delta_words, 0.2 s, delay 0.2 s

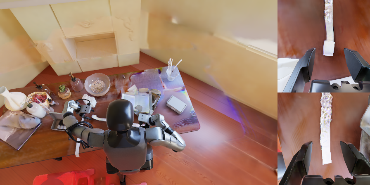R 31 1069 359, -61 79 8, 16 2 99, 49. L -313 1060 416, 60 79 -8, -20 5 -98, 52. Camera 1115, 1 87 49, 100 -1 0

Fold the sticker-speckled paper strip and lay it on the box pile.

R left 2 up 1 away 1 tipaway 1 close 1 L up 3 away 3 tipaway 1 close 1
